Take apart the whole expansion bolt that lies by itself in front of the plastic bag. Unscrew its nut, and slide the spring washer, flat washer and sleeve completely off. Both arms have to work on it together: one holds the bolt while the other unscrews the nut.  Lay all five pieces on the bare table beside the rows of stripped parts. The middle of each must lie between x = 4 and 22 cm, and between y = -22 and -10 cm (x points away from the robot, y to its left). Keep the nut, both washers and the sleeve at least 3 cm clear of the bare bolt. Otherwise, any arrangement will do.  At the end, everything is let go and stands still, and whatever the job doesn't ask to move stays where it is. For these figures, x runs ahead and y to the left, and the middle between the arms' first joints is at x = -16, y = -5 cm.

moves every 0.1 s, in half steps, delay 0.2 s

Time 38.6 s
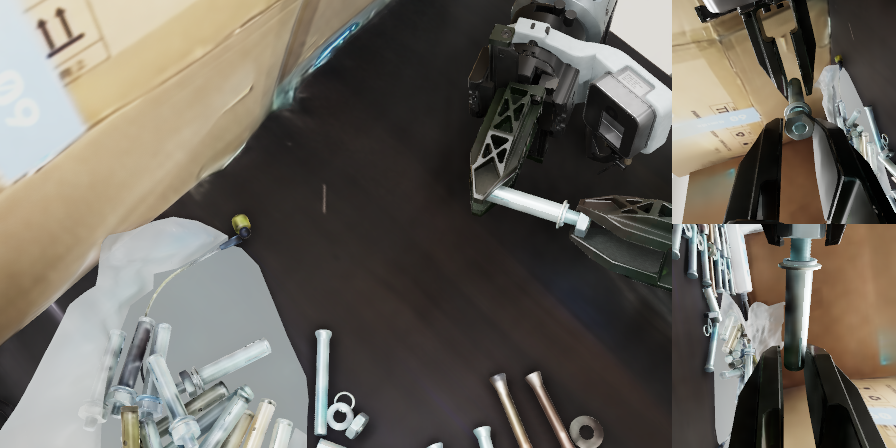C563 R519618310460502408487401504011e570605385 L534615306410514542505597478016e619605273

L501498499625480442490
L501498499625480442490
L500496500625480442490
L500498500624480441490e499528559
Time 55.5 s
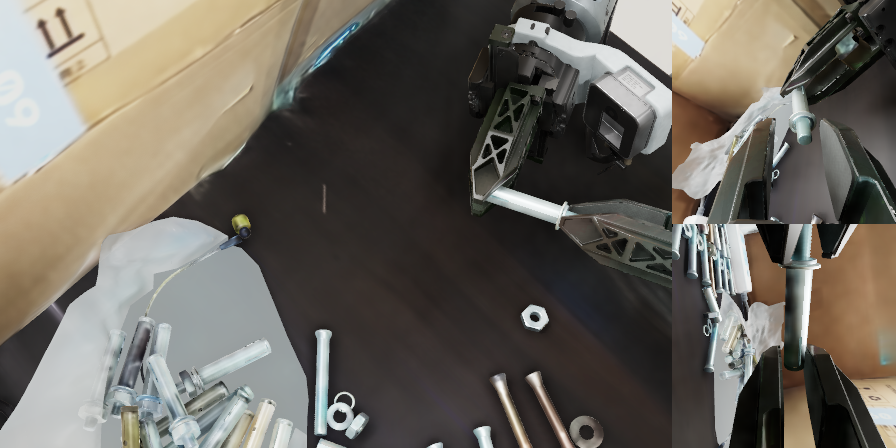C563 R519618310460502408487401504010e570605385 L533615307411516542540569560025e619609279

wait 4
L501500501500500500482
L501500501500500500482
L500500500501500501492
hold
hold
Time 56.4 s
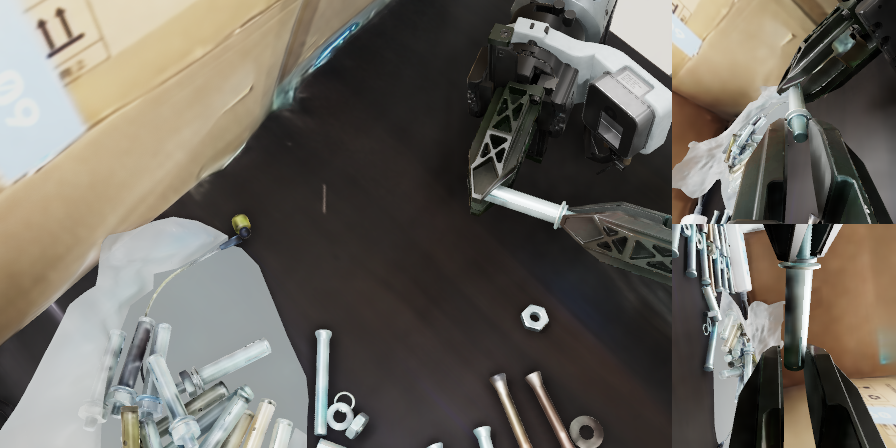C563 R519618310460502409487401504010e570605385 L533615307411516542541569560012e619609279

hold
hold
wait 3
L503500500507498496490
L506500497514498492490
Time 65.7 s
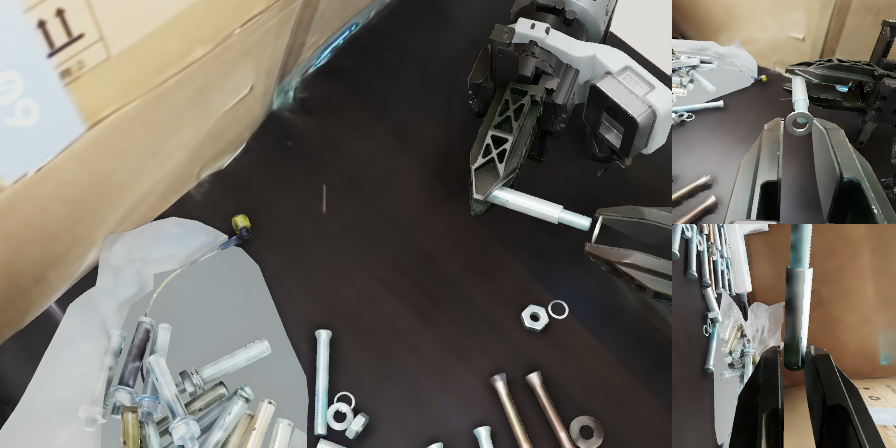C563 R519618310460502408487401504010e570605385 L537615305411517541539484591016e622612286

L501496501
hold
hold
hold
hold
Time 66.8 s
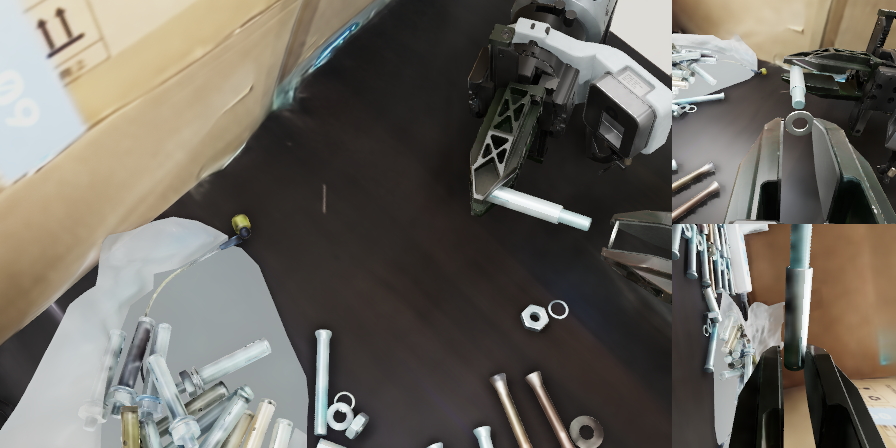C563 R519618310460502408487401504010e570605385 L540618304412524540538488591016e624611284

L508600509471506467490
L501602507469504466490
L498582507474504467490
L497564506478504469490
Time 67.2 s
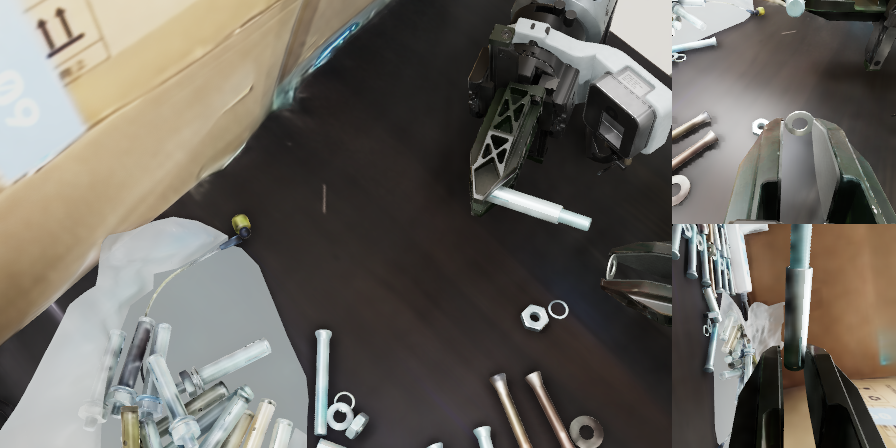C563 R519618310460502408487401504010e570605385 L542632306419545538540496591016e622611283

L501542501485502479490
L504530496490500487490
L503516497496500496490
L500510497
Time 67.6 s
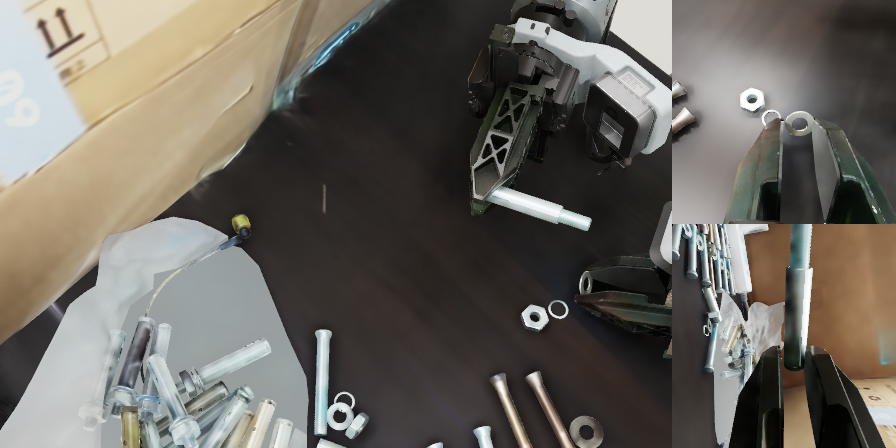C563 R519618310460502408487401504010e570605385 L542639307427559535542498591016e617611283

L500504497497500500514
L500502497497500500510
L500502497497500500506
hold
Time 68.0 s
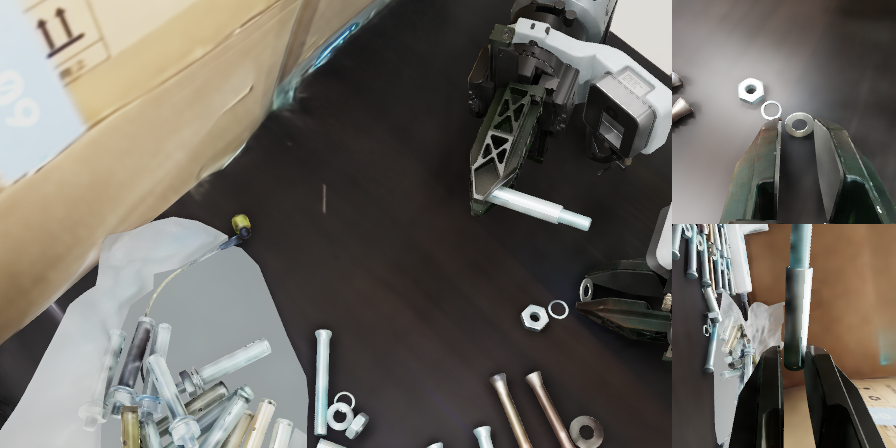C563 R519618310460502408487401504010e570605385 L542640307427559534542498591022e617611283

hold
hold
L501488499479518518500
L503476497457536536500
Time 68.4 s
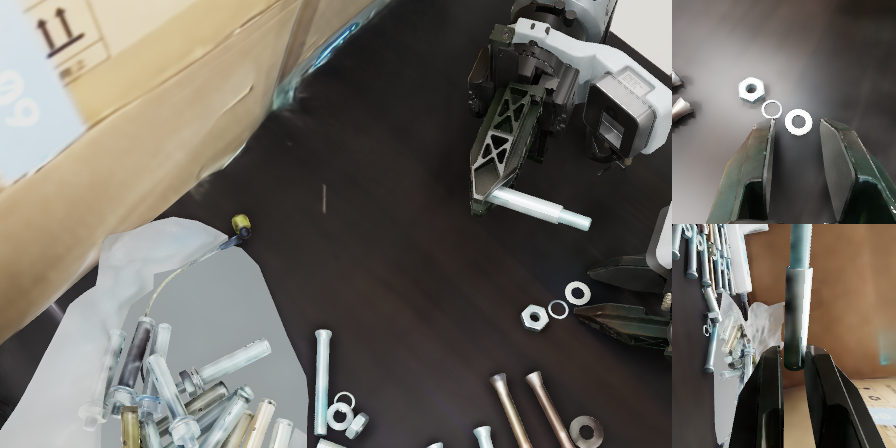C563 R519618310460502408487401504010e570605385 L542640307427560534542499591026e618610281

L504454499440552553500
L501440507434556561500
L501430507428556567500
L501424507425556570500
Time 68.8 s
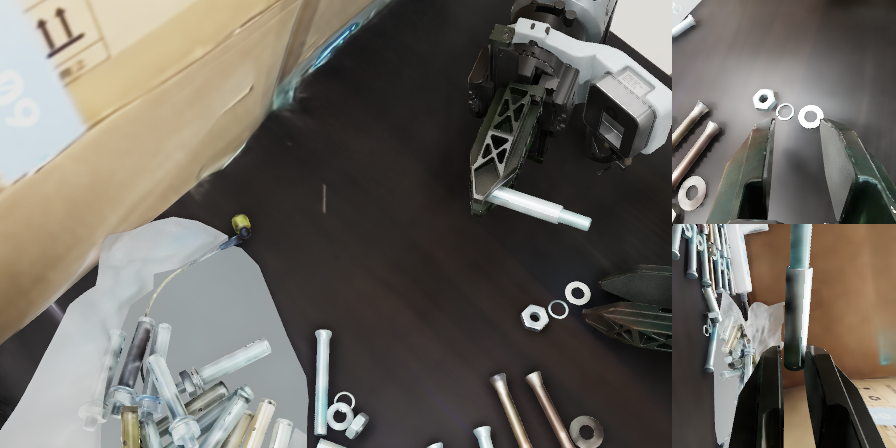C563 R519618310460502408487401504010e570605385 L543635304422552534557539572026e621606275

L499424504421552571500
L497426503417548572500
L493436504414540572500
L491444503414536572500
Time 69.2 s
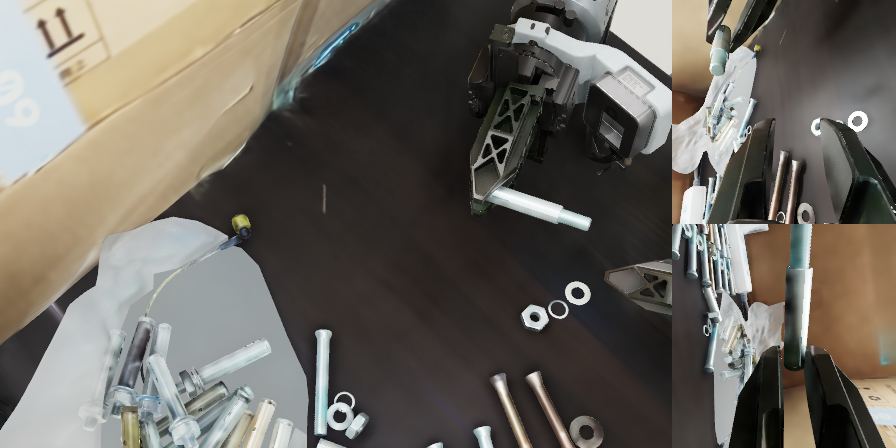C563 R519618310460502408487401504010e570605385 L542625303415537538549581531026e622600269

L489458505414530569500
L486472503413526565500
L483486500414518558500
L483492500416516551500e489508505
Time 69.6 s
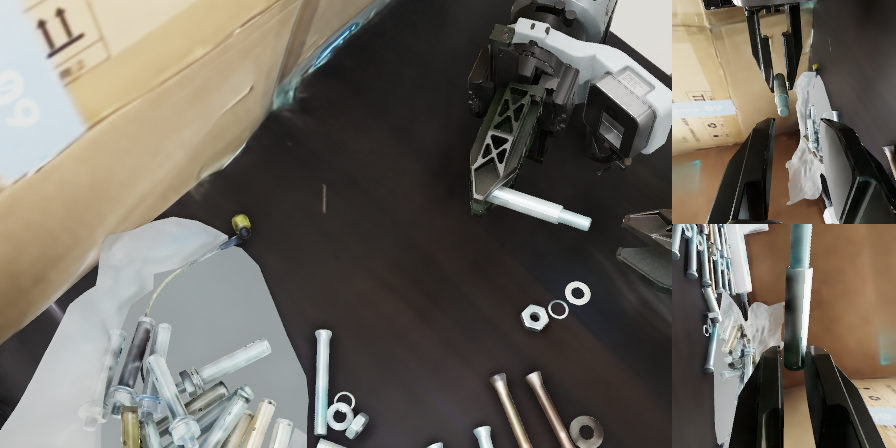C563 R519618310460502408487401504010e570605385 L540615304412518544505595471026e621596266

L476498501446508533500e483516508
L467502504473502515500
L463504502491498506500
L463504502496496501500
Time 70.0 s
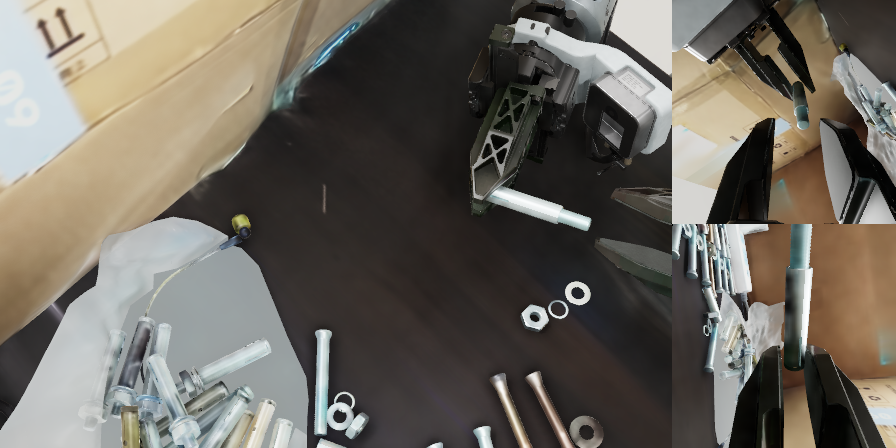C563 R519618310460502408487401504010e570605385 L536614307412514545482578441026e618598267

L470506501
L473506501
L480504497
L485502496
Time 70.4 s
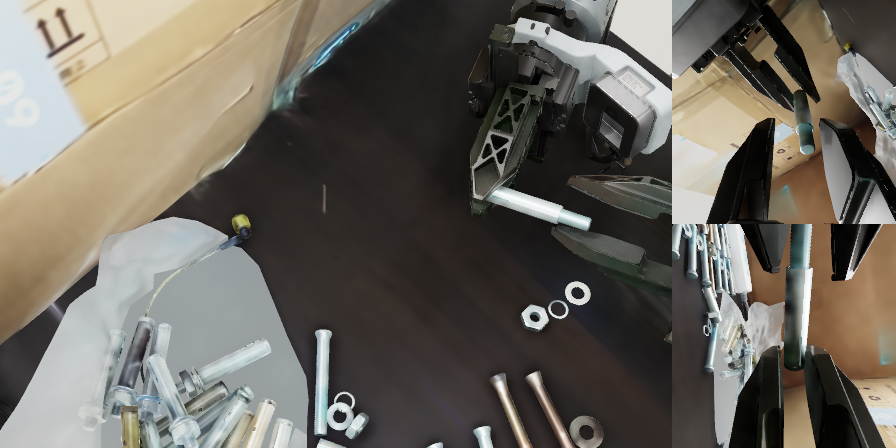C563 R519618310460502408487401504010e570605385 L531615309412514545482578440026e613600269

L490500493
L493496493
L494496491
L496494493
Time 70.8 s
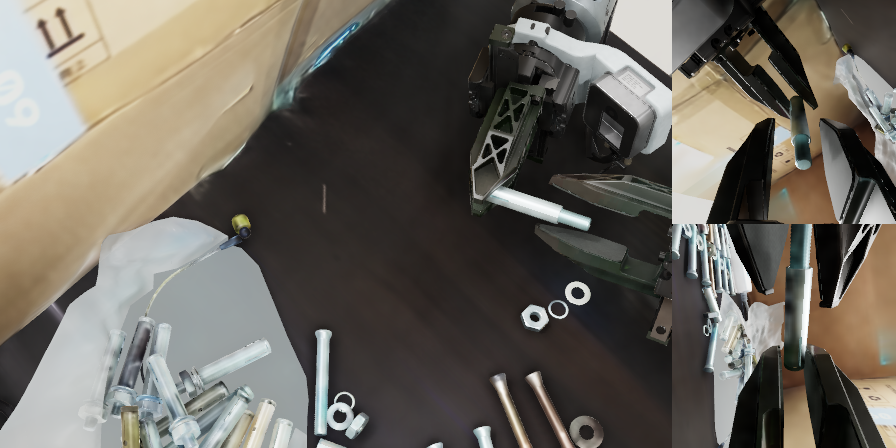C563 R519618310460502408487401504010e570605385 L530616309412515545483578439026e611601269

L496494493
L496496493
L496496493
L497496494
L497498497
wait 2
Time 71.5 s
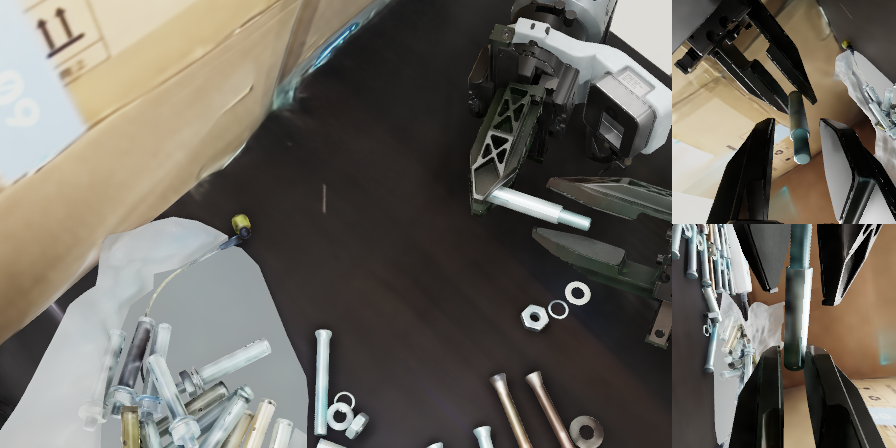C563 R519618310460502408487401504010e570605385 L529615308411515544482577439026e611601269

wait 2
L500500500500500500474
L500500500500500500474
R500500500500500500514 L500500500500500500488
L501500499500500500490
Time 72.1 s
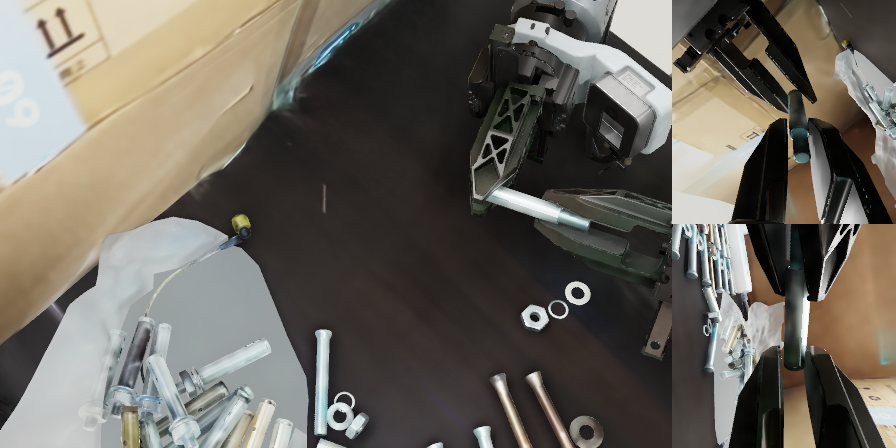C563 R519618310460502408487401504011e570605385 L529615308411515544482577439011e611601269

R500500500500500500496 L503498500506500497490
R500500500500500500489 L504498499514498495490
R500500500500500500495 L510498499538494482490
L513498499560490473490
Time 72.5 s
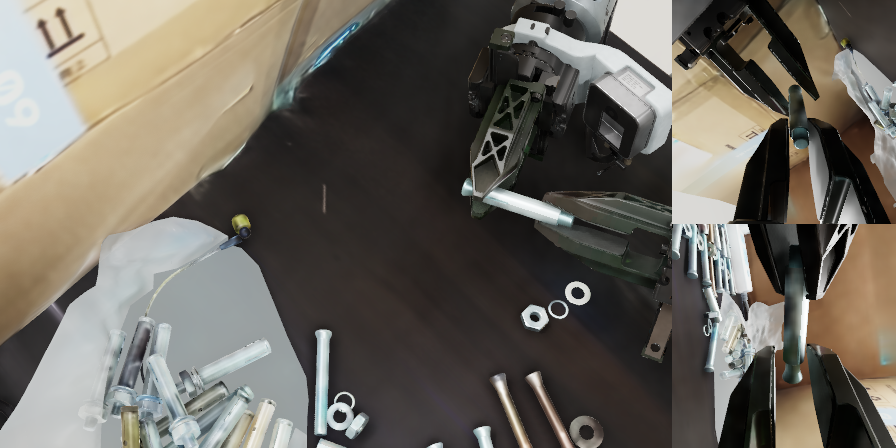C563 R519618310460502408487401504014e570605385 L529615308411515544483578440011e611601269

L513496499580488462490
L511496497593486455490
L508496500588488459490
L507496502577488464490
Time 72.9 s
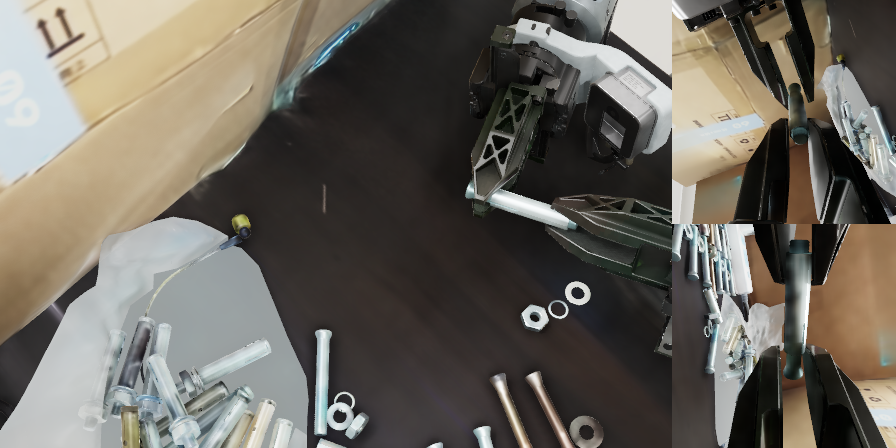C563 R520618310460502408487401503011e570605385 L531615307411515542505597477011e614602270

L506496503547494479490
L504496504521498490490
L503498506507502499490
L503498506
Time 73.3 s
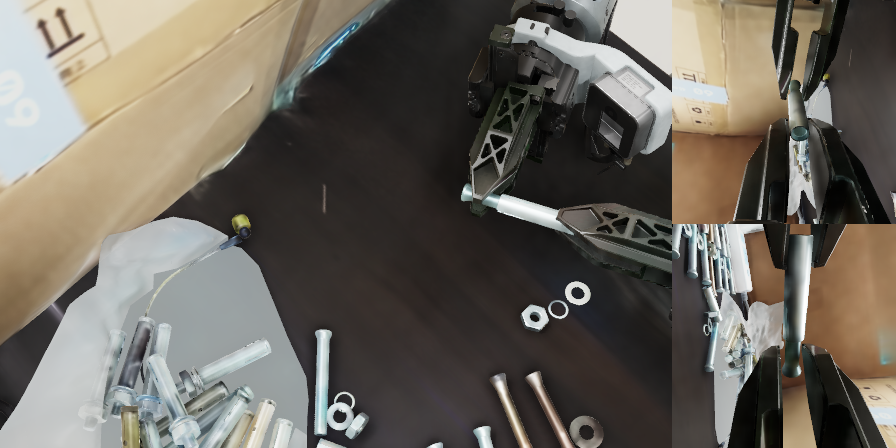C563 R519618310460502408487401504011e570605385 L531615306410515542521597510011e616604272

L503500506
L501500504
hold
hold
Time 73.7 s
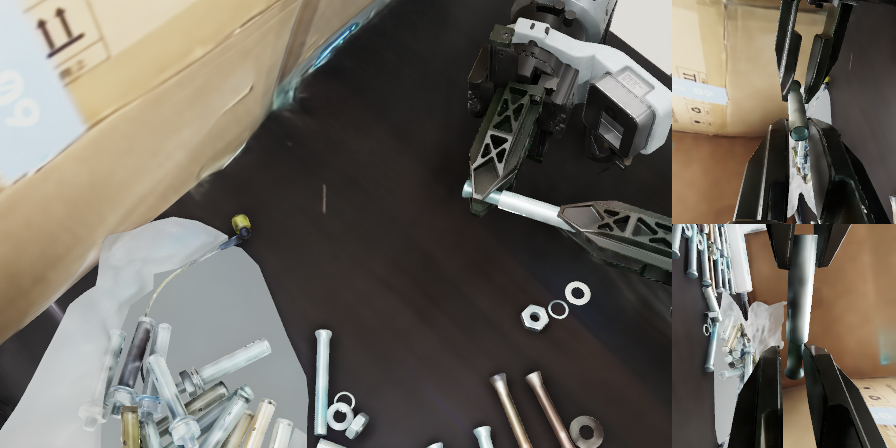C563 R519618310460502408487401504011e570605385 L532615307411514542521597510011e616604272

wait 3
R499500499500500500490 L501500501503500497508
R497498497500500500490 L501500501507498496500
R497500497500500500494 L506500500520496489500
R497498500500500500494 L510498499533494485500
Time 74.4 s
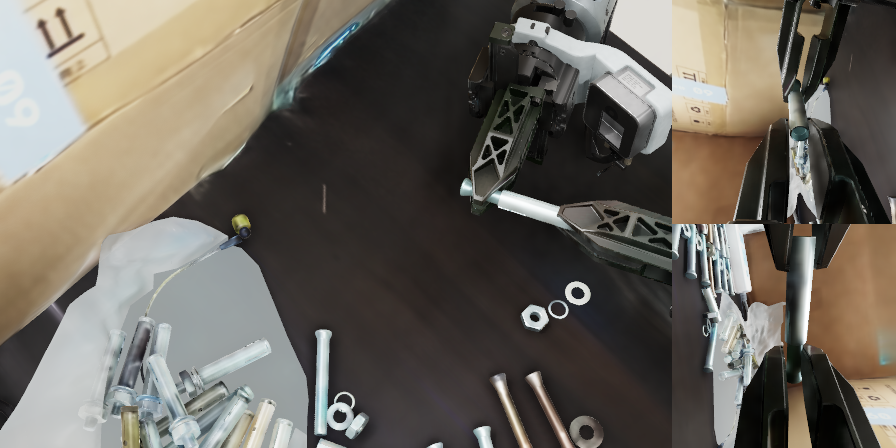C563 R519618310460502408487401504007e570605385 L532615307410515542522597513011e616604272

R497498500500502500494 L520494495563490470500
R496498501 L527492491585486459500
R494496500 L534490486598484452500
R496498501 L536490485603484451500
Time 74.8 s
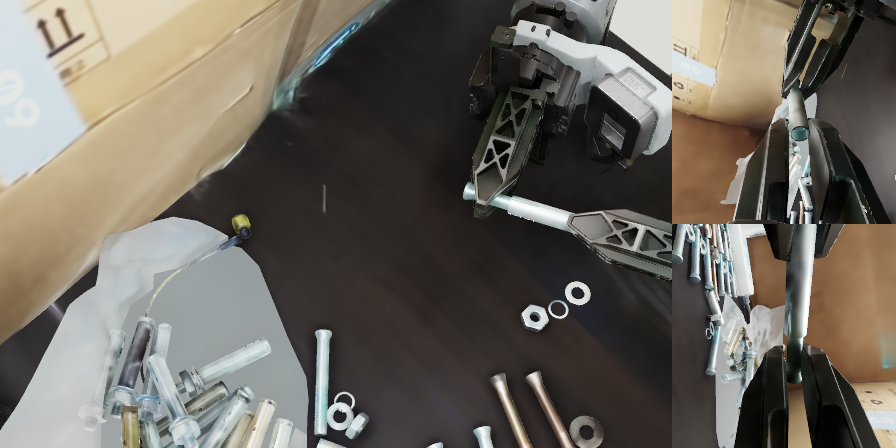C563 R520618310461503408487401503008e570605385 L535615306410515540534583545011e620605274

R497498500 L537490484603484451500
L538490482603484451500
L534490486590486455500
L528492489578488460500e525506520
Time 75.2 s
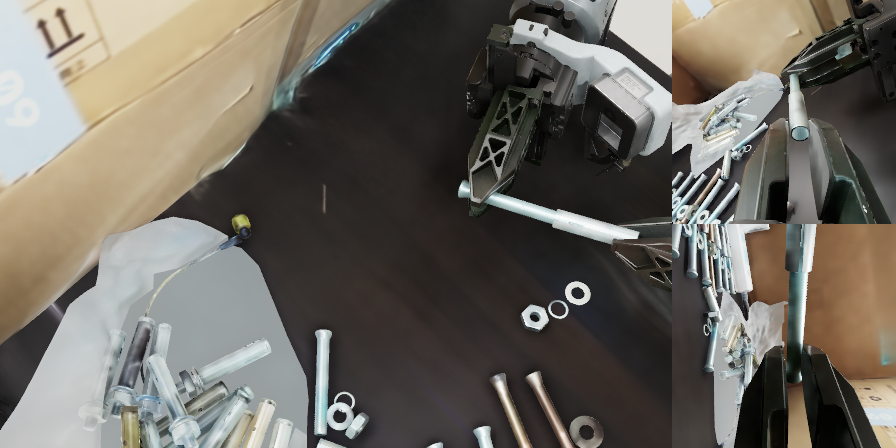C563 R519618310460502409487401503008e570605385 L541614303410516540543528586011e627607278

L517494495547494477500e512506516
L509498497521498490500
L506500500
L503502503
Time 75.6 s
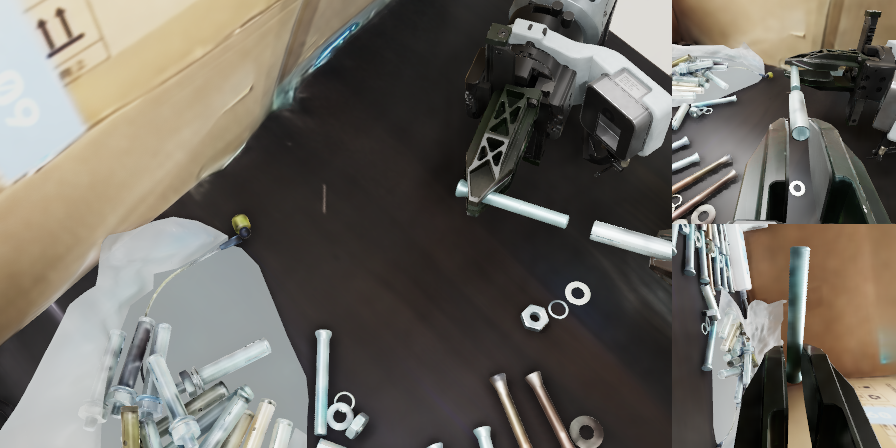C563 R519617310459502409487401504008e570605385 L544613301410517540539491592011e631607280

L503502503
hold
hold
R494502497514502492494 L506504500497502497490
R489504494531506483494 L507508499496502496490
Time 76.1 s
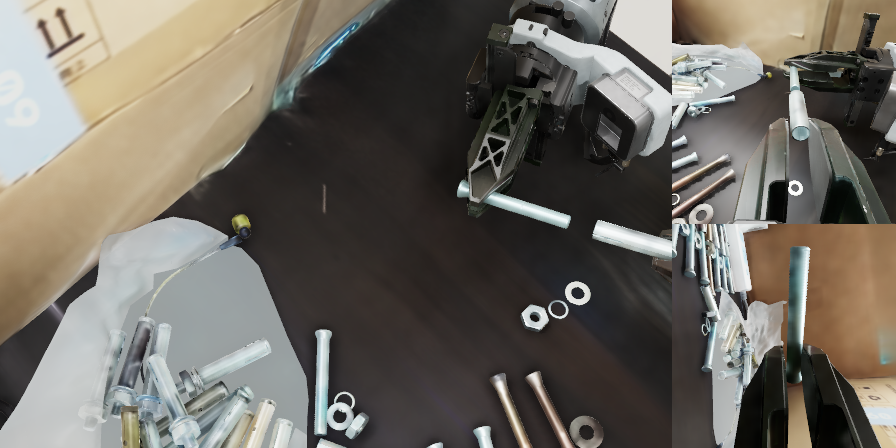C563 R519617310460502409487401504008e569605385 L544613301410517540539490591011e631607280

R476506493543512475494 L507518504494500494490
R469510491550516471494 L506526506493500493490
R465522490554520467494 L500540517490500493490
R463532491559522466494 L494552525490502493490
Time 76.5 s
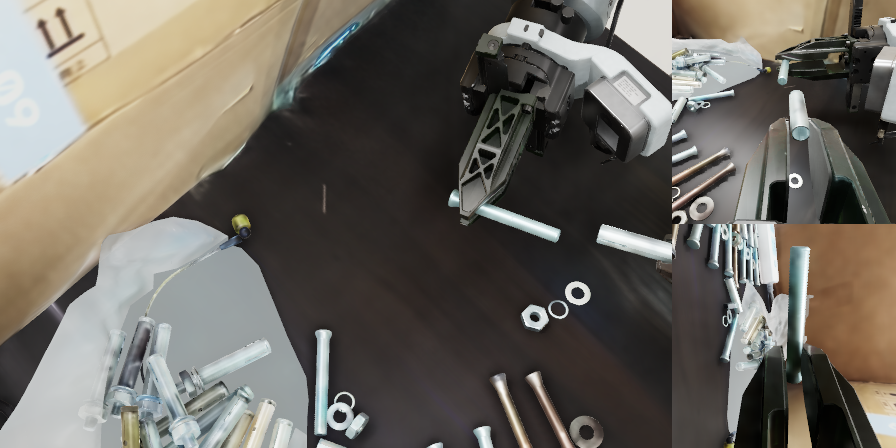C563 R516619308458528414475405482008e567606382 L545615302411520540539491592011e631607280

R466550494560522464494 L484566532490502493490
R466560499563522464494 L480570539490502493490
R472574505564524466494 L475570541489502491490
R476578510564526466494 L474570542489502491490
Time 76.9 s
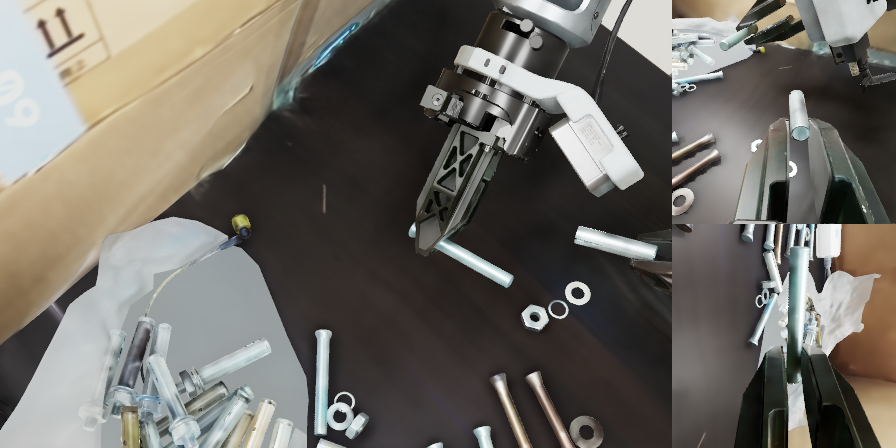C563 R511624305459562433454423456007e558608371 L543624307412525540540493591011e628610283

R484576512561526468494 L474562534489502491490
R487572513560524473494 L477554528490502493490
R491558514548520478494 L483538522490502493490
R494546514540518484494e471480459 L488528517492502494490
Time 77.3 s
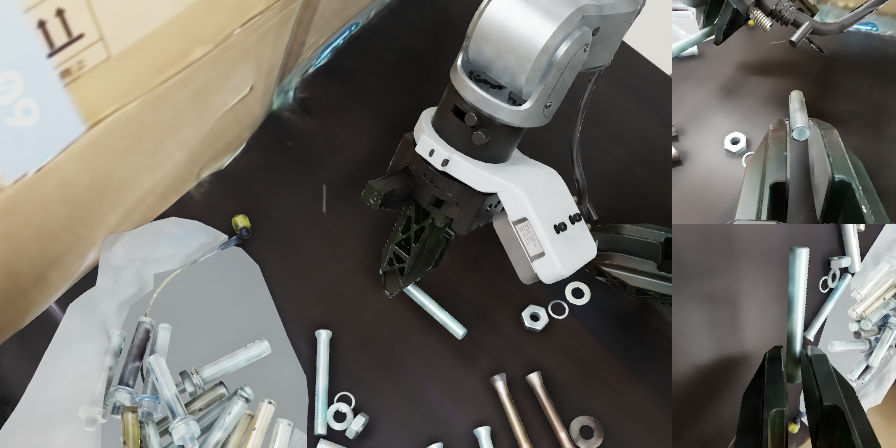C563 R509636305468588465435453441008e549607358 L539634312414532539540497592011e623613287

R496530513523512492494e479486481 L494518511493502496490
R496520507511506497494 L498516507
R497510503 L500510506
R496506501 L499506504
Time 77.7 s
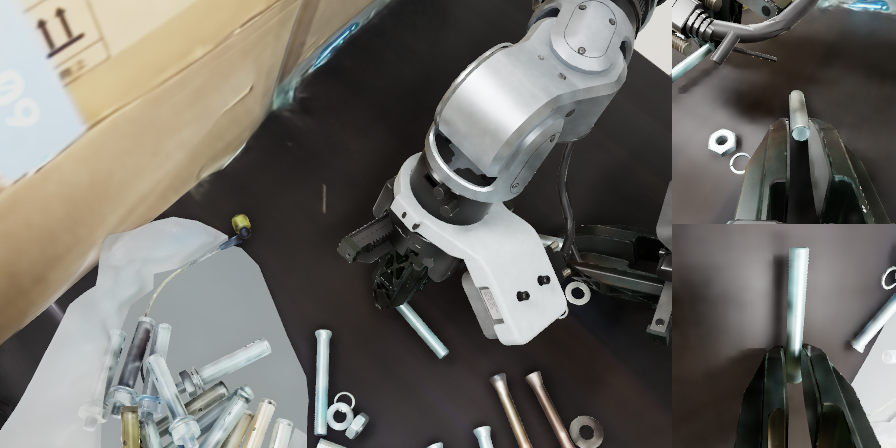C563 R508642307473594482428467439007e546605352 L537638314414535538540498592011e620613288

R497506503 L500506506
R499506504 L500506506
R499506504 L501506504
R500506506 L501506504
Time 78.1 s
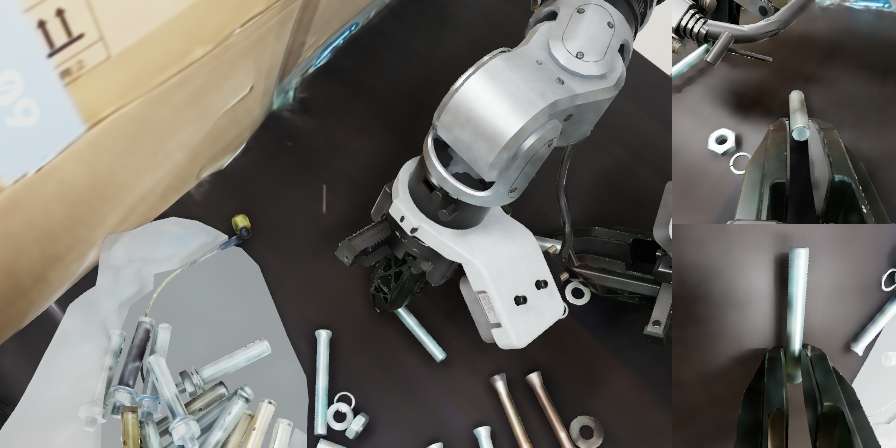C563 R508642306472594481428467439008e546605352 L537638314414535538540499592011e620613288

R500506506 L501504504
R500506506 L503504503
R500506506 L501504501
R500506506 L501504501
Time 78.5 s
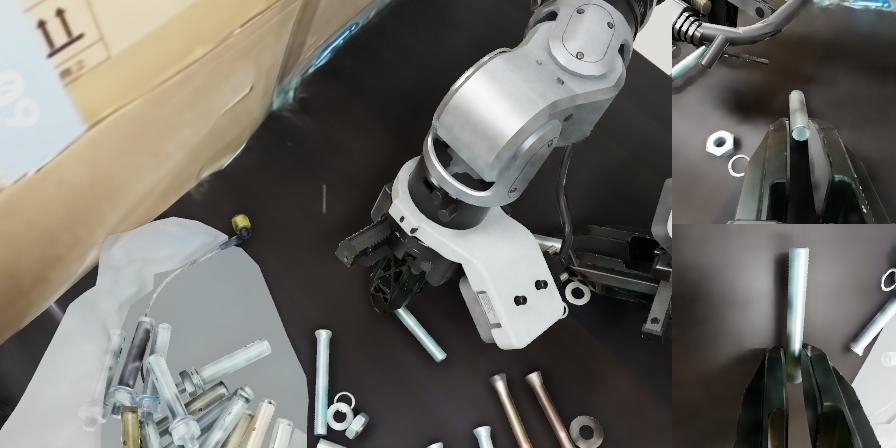C563 R508642306472594481428467439008e546605352 L536638314414535538540500592011e620613288

R500506506 L503504500
R500506506 L503504500
R500506506
R500506506
R500506506
R500506506503502500514 L501502501501500499514
R500506506503502500512 L500502500501500499511
R500506506504502499509 L500498500501500501508
R503508509506502497500 L493488498501500507500
R503508509506502497500 L493488498
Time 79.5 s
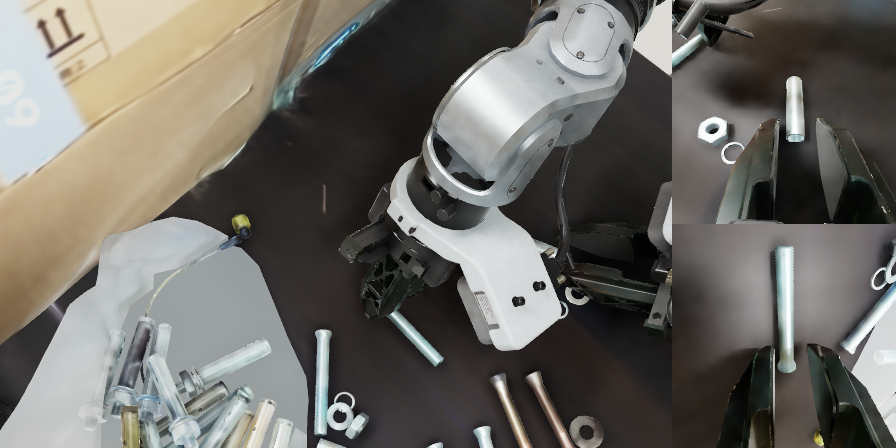C563 R507641306471594480428465440017e545605352 L538640314415538538540498592021e620614288

R504508507 L496492499
R504502507500500503509 L501488496500500503505
R504496507496500507509 L506482494500500500505
R503478509484500518506 L520464489
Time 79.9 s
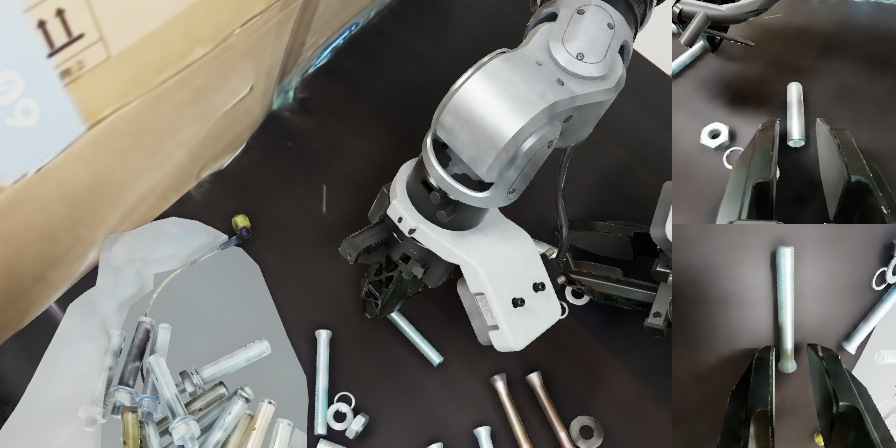C563 R507641306470593480428465440020e546605353 L537639314415536538540499592023e621613288

R498462507476502529500 L533456485
R494440506464502540500 L541440482
R487420501455500552500 L544430482
R486416500458500549500 L540434484
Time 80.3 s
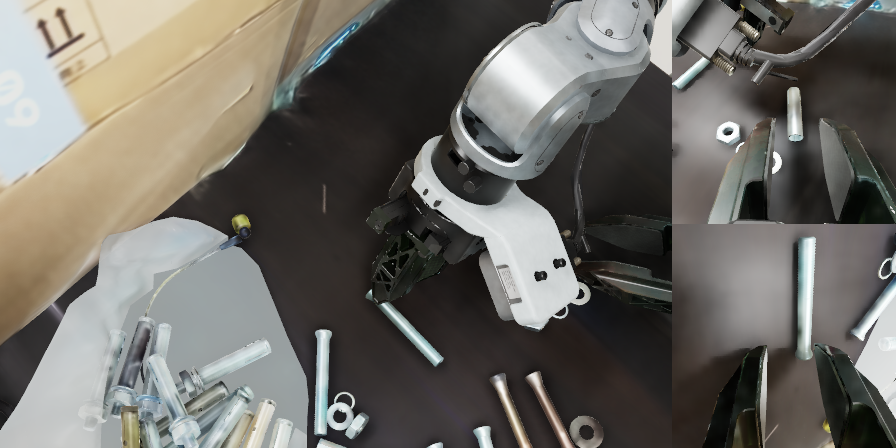C563 R509639309461588472432452445026e551608359 L542632312415537538541499591025e625611285

R487424501464500543500e522502546 L533444488
R486446497476500529500e507498527 L517466492
R490466496486500517500 L507486496
R494480491493500507500 L503498497
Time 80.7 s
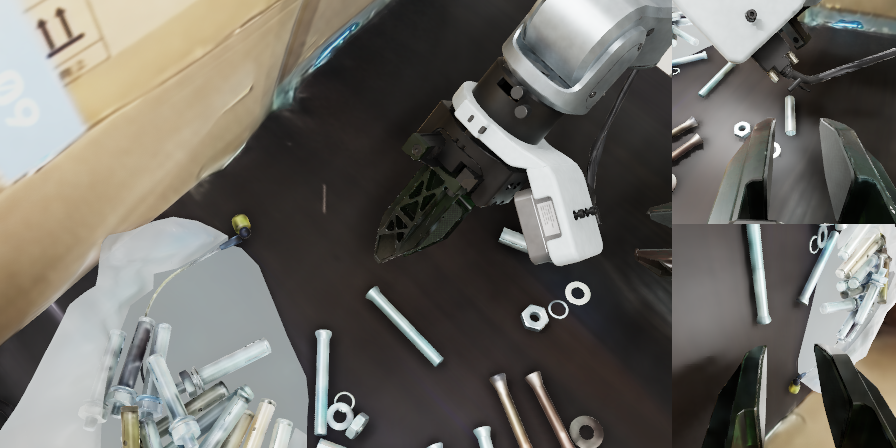C563 R508630310442570457446428456026e556609367 L548623309415536539541499591025e630609282

R494486494497500506500
R493486496497500506500
R493486496497500506500
R494488497497500506500
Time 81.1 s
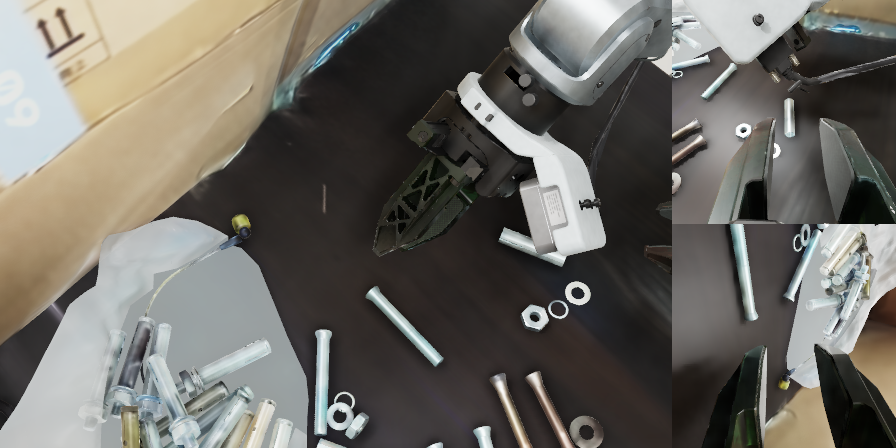C563 R508629310442568456446427457026e556609368 L548622309415535539541499591025e630608282

R496490499
R497494500
hold
hold
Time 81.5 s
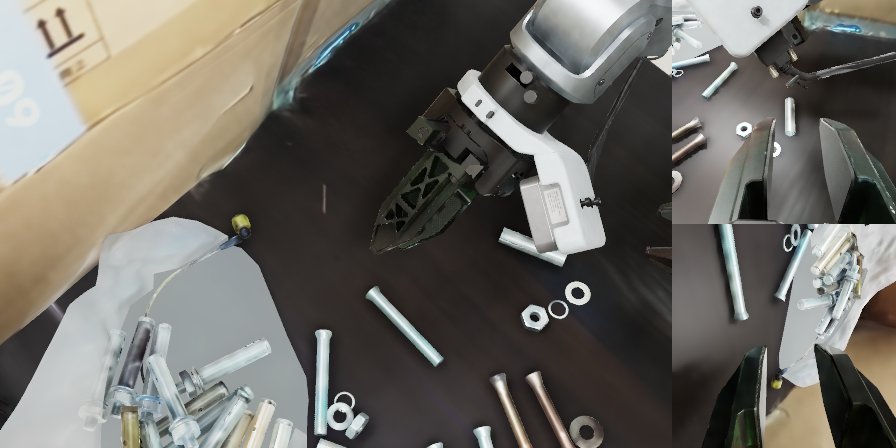C563 R507628309441567455448425458026e556609368 L548623309415536539541499591025e631608282

hold
hold
hold
hold
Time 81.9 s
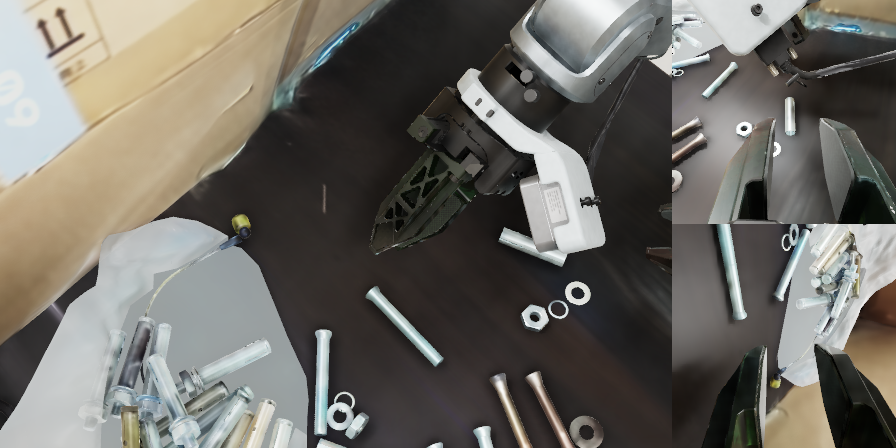C563 R507627309441566455448425458026e556609368 L548623309415536539541499591025e631608282

hold
hold
hold
hold
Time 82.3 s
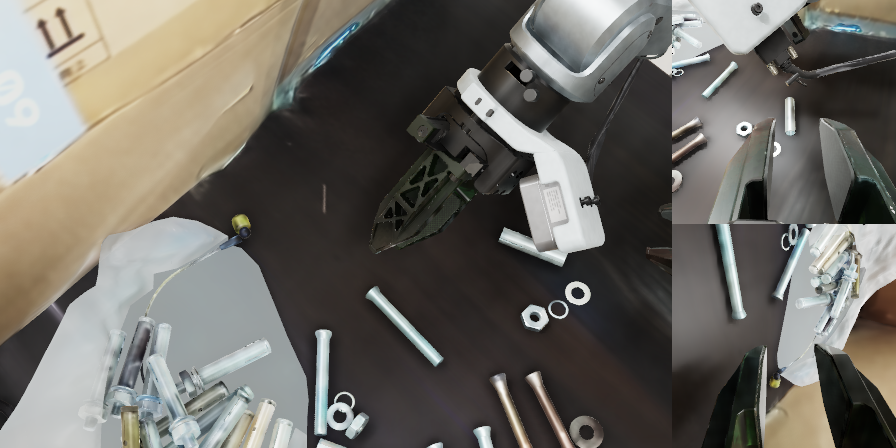C563 R507627309440566455448425458026e556609368 L548623309415536539541499591025e631608282

hold
hold
hold
hold
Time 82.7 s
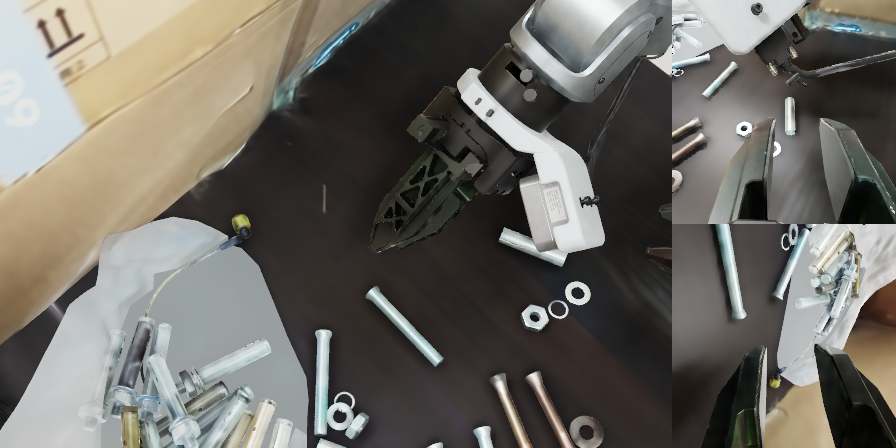C563 R507627309440566455448425458026e556609368 L548623309415536539541499591025e631608282

done
